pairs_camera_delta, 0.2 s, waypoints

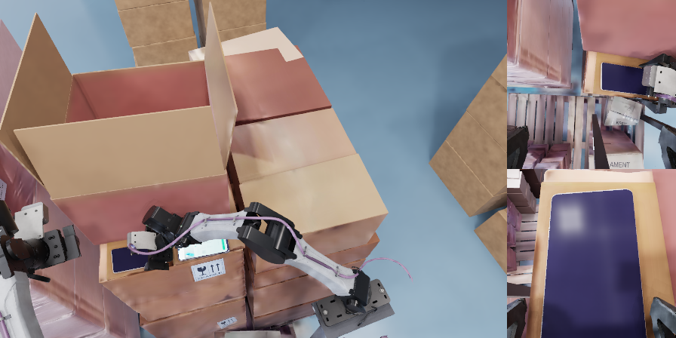R -328 263 1036, -68 50 54, -20 -83 52, 86. L -440 176 738, -15 13 98, 94 -29 18, 90. Camera 1024, 0 -57 -82

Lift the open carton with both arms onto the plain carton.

R: position x=+41 y=-29 z=-71 rotation rx=+0.3 ry=+0.7 rz=+6.6 grip=-1
